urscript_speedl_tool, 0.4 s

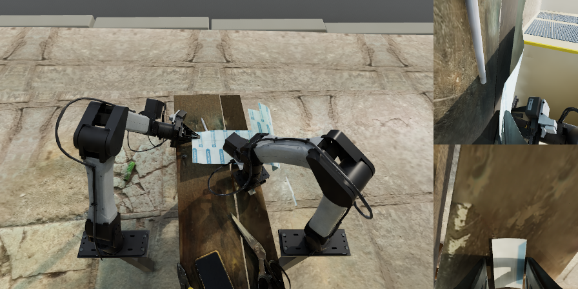R 111 858 365, 2 100 -4, 90 0 44, 31. L -77 828 550, 96 29 -4, 29 -95 13, 3. Camera 873, 0 85 53, 100 0 0

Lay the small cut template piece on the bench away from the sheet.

speedl(in_tool([0.001, -0.001, 0.001, 0.02, 0.00, -0.01]), a=5) # right
rq_move(132) # right
speedl(in_tool([0.000, 0.002, 0.000, 0.00, 0.00, 0.00]), a=5) # left
rq_move(255) # left
